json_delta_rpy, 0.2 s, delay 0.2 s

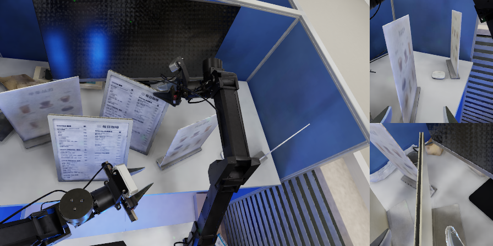R 460 -178 290, 24 85 -46, 83 -43 -36, 50. L 186 -113 257, 42 -91 -3, -91 -42 1, 45. Camera 10 -7 878, 46 -33 -82, -15 -94 30

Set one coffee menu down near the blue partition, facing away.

{"right": {"position": {"x": -0.3, "y": 0.2, "z": -1.1}, "rotation": {"roll": -0.1, "pitch": -0.1, "yaw": 0.2}, "grip": 0.09}, "left": {"grip": 0.52}}
